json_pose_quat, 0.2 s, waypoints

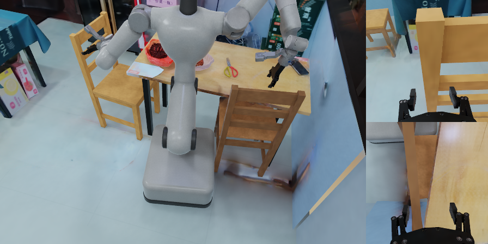R -22 -456 208, 16 18 -97, 99 -1 17, 70. L 338 712 54, 22 86 -46, 97 -25 0, 59. Camera -1170 -72 1073, 67 4 -74, 10 -99 3
{"right": {"position": [-0.022, -0.456, 0.208], "rotation": [0.006, -0.700, -0.703, -0.124], "gripper": 0.070}, "left": {"position": [0.338, 0.712, 0.054], "rotation": [0.317, -0.676, -0.522, -0.411], "gripper": 0.059}}

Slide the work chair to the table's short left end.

{"done": true}
